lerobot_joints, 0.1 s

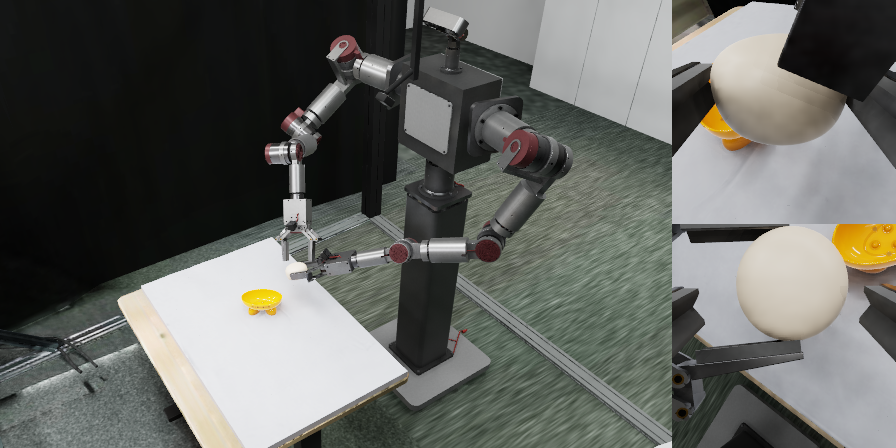R joints 147 -83 -117 -59 43 76 7, 488 -38 149, 30 47 -83, 54 -80 -26, 82. L joints 64 104 -53 -50 18 8 -17, 500 -28 128, 60 -70 -39, -79 -59 -17, 67. Camera 1247 1303 1346, -46 -68 -56, -83 56 0
{"right_j1.pos": 147.4, "right_j2.pos": -83.0, "right_j3.pos": -116.6, "right_j4.pos": -58.7, "right_j5.pos": 43.2, "right_j6.pos": 75.5, "right_j7.pos": 7.1, "right_grip.pos": 99, "left_j1.pos": 64.3, "left_j2.pos": 104.1, "left_j3.pos": -52.6, "left_j4.pos": -49.5, "left_j5.pos": 18.3, "left_j6.pos": 8.4, "left_j7.pos": -17.3, "left_grip.pos": 82}

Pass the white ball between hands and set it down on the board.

{"right_j1.pos": 144.1, "right_j2.pos": -80.3, "right_j3.pos": -114.1, "right_j4.pos": -66.5, "right_j5.pos": 41.3, "right_j6.pos": 77.2, "right_j7.pos": 14.7, "right_grip.pos": 99, "left_j1.pos": 67.5, "left_j2.pos": 106.2, "left_j3.pos": -60.8, "left_j4.pos": -50.1, "left_j5.pos": 22.6, "left_j6.pos": 6.6, "left_j7.pos": -15.5, "left_grip.pos": 33}
